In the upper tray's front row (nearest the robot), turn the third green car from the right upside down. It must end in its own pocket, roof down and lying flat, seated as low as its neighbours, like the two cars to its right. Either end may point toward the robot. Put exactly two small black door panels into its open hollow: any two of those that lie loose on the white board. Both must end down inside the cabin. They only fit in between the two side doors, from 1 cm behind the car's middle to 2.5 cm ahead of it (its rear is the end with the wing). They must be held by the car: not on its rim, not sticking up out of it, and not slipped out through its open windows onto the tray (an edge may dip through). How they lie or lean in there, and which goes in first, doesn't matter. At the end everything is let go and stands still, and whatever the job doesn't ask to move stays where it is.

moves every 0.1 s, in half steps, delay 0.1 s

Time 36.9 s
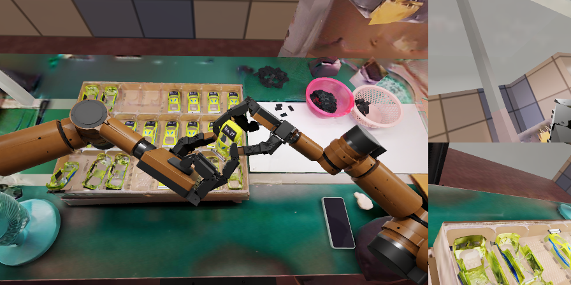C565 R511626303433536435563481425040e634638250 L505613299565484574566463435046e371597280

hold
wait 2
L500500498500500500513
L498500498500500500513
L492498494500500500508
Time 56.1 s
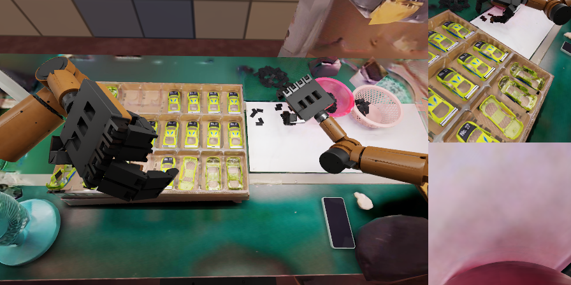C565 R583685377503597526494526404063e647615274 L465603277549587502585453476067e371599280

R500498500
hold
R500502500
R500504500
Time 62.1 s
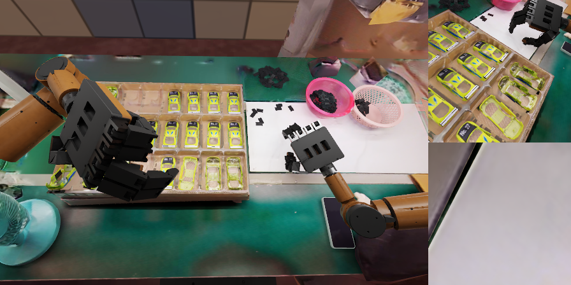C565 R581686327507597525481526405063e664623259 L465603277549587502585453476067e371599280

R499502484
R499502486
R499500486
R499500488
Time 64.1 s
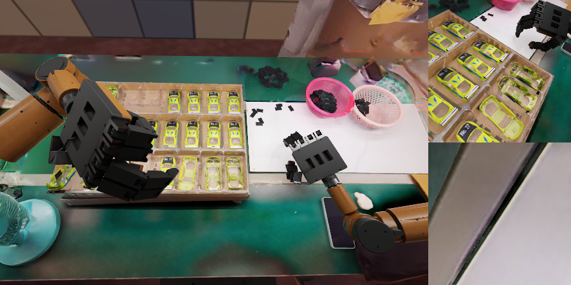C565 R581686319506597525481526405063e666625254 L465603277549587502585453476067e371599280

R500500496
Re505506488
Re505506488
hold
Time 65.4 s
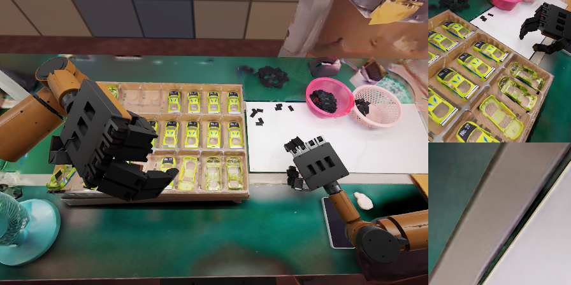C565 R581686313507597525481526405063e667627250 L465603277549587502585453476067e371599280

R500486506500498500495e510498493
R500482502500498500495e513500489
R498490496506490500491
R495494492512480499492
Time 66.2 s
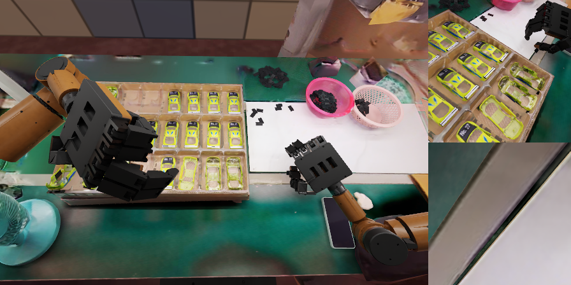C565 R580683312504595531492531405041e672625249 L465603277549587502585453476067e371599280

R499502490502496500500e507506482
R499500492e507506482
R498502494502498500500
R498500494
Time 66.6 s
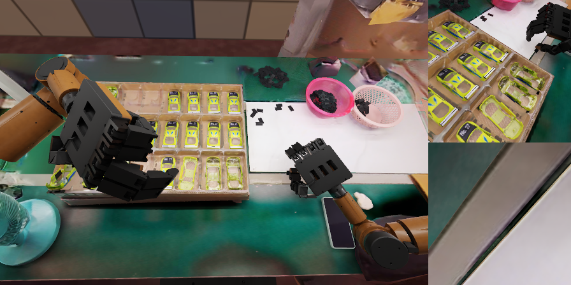C565 R579683310503594533494533406041e673626247 L465603277549587502585453476067e371599280

R498500494502496500500
R498500494
R500502496
R498502496500498500500
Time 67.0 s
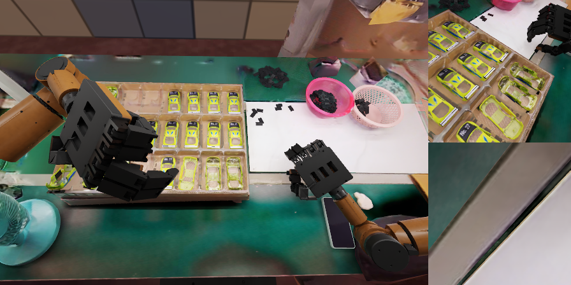C565 R579683309502594534496534406041e673626246 L465603277549587502585453476067e371599280

R498500496e505504486
R500500496502498500500e505504482
R500502494
R498502494502498498500
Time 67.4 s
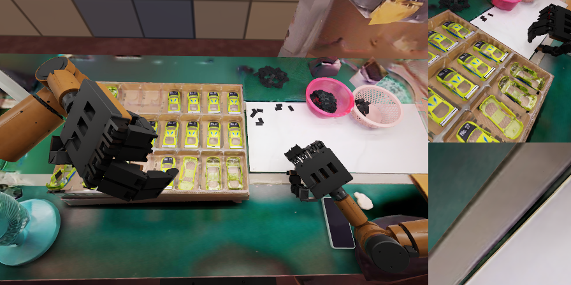C565 R578684308502594535498535406041e674626245 L465603277549587502585453476067e371599280

R498500496
R498500496500498500500
R498500496
R500500496502498500500
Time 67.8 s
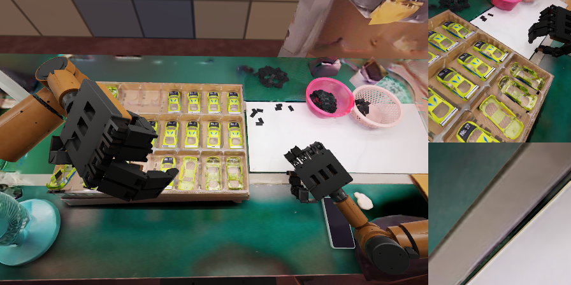C565 R578684307502594535499535406041e674626244 L465603277549587502585453476067e371599280

hold
Re505502490
Re503502490
hold
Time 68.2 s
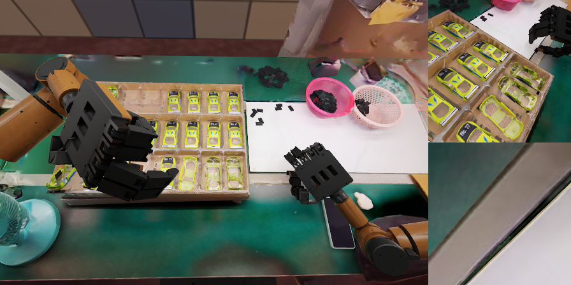C565 R578684307502593536500536407041e674627243 L465603277549587502585453476067e371599280

hold
hold
R498502500
R498502498500498500500
R498502496500496500500
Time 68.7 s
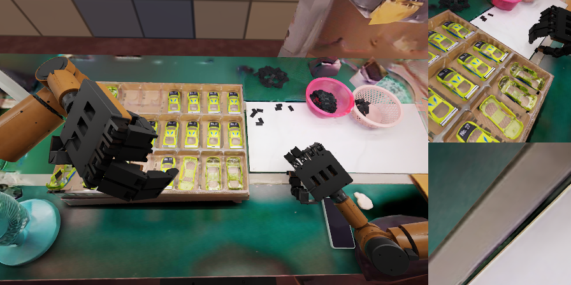C565 R578684307501593536500536407041e674627243 L465603277549587502585453476067e371599280

R498502496
R498502496500496500500
R498502496
R498502496
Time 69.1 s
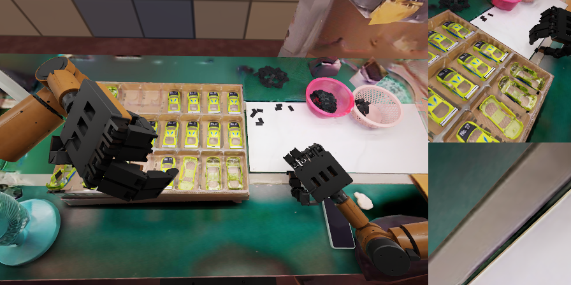C565 R577684306500593536502536407041e675626243 L465603277549587502585453476067e371599280

R498502496500498500500
R498502496500496500500e507502488
R498502496e507502486
R500504498
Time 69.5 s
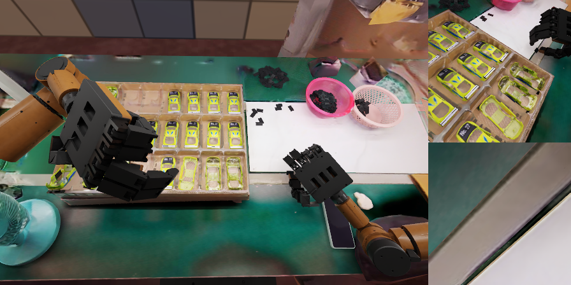C565 R577684305500593536504536407041e675626242 L465603277549587502585453476067e371599280

R500506500
R500506500
R498506498
R498504498
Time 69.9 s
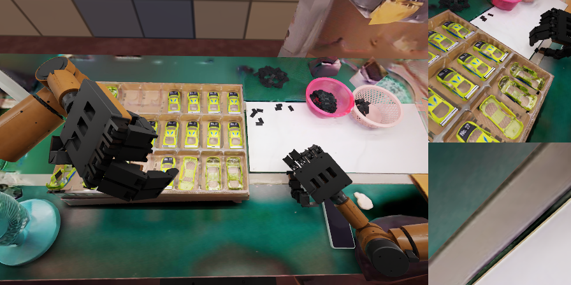C565 R577685305500593536504536407041e675627242 L465603277549587502585453476067e371599280

R500504498
hold
R500504500
R500506500
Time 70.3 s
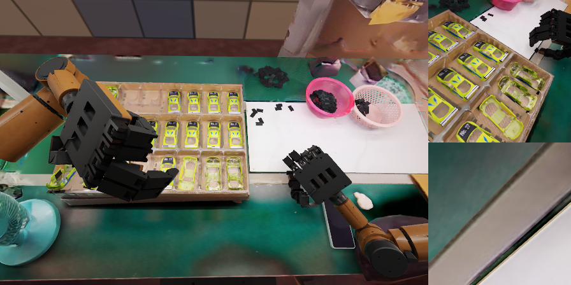C565 R577686305500593536504536407041e675627241 L465603277549587502585453476067e371599280

R500506500
R498504500e501504488
Re503504488
R500504500
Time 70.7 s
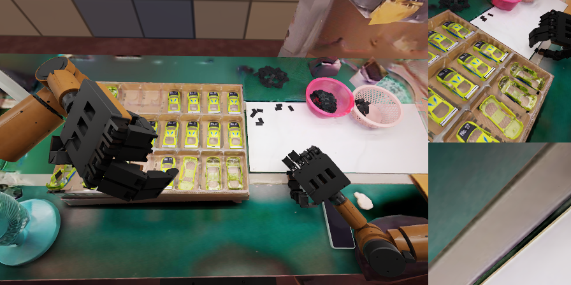C565 R577687305500593536504536407041e674628240 L465603277549587502585453476067e371599280

R500506500
R500506500
R500500500
R500500500
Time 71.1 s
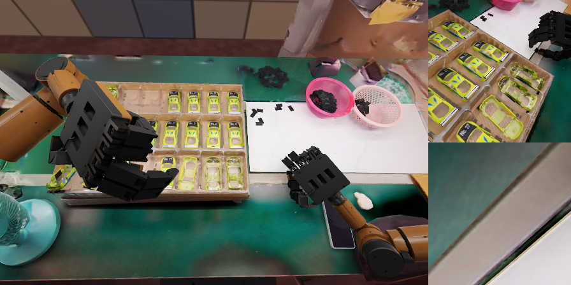C565 R577688305500593536504536407041e674628240 L465603277549587502585453476067e371599280

hold
R500500500
R500498498
hold
R500500502
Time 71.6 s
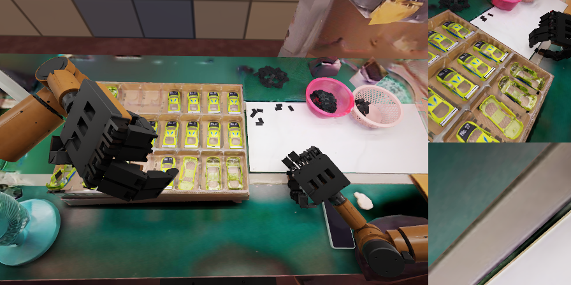C565 R577687304500593536504536407041e674628240 L465603277549587502585453476067e371599280

R500500504
R500500500
R500500500
hold
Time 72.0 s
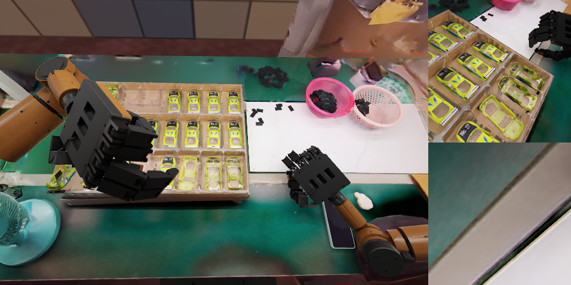C565 R577687305500593536504536407041e674628240 L465603277549587502585453476067e371599280

hold
R500498500
R502496500
R502498502
R500500504
hold
R500500504
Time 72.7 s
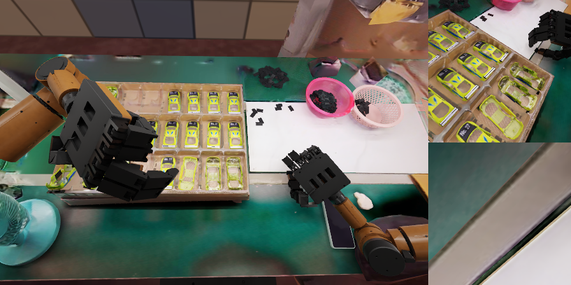C565 R577687305500593536504536407041e674628240 L465603277549587502585453476067e371599280

R500500504
R500500504
hold
R500500504
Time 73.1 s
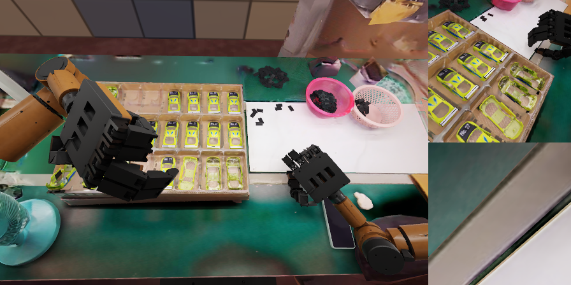C565 R577687306500593536504536407041e674628240 L465603277549587502585453476067e371599280

R500498504
R500498504
hold
hold
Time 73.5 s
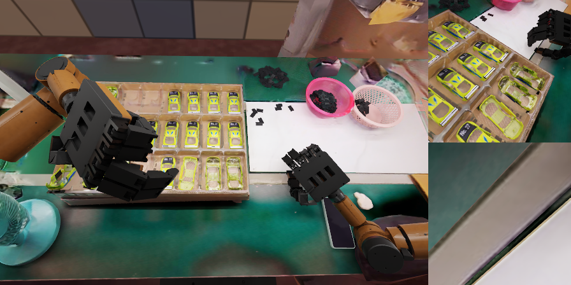C565 R577687306500593536504536407041e674628241 L465603277549587502585453476067e371599280

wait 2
R500500502
R500500504
hold
R500500504
R502500506
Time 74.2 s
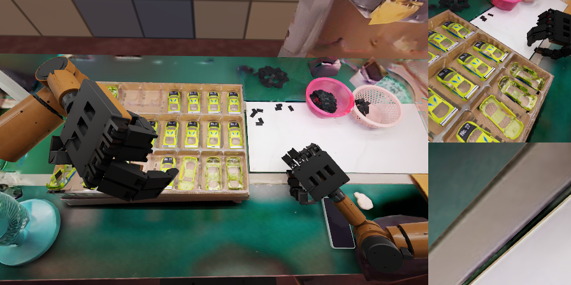C565 R577687307500593536504536407041e674628241 L465603277549587502585453476067e371599280

R502500504
R500500500
hold
R500498500
hold
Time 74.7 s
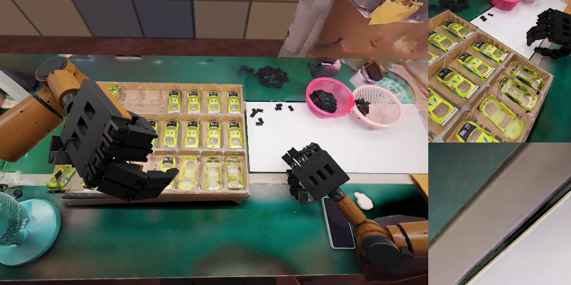C565 R577687308500593536504536407041e674628241 L465603277549587502585453476067e371599280

hold
hold
R500502498498500500489
R500504498498500500489
R500504500498498500500
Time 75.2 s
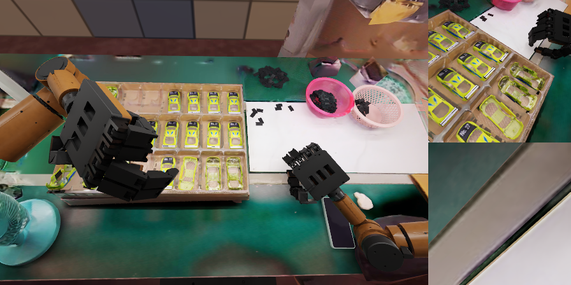C565 R577687307500594535504535407030e674627241 L465603277549587502585453476067e371599280

R500506498
hold
R500504500496500500495
R500504498494500500495
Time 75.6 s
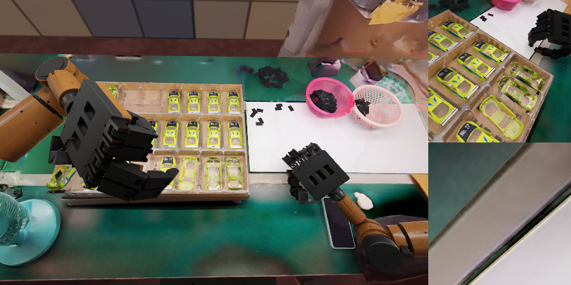C565 R577688307499594534505534406027e674627241 L465603277549587502585453476067e371599280

R500502498
R500502498498500500494
R500504498498500500494
R500502498498500500495
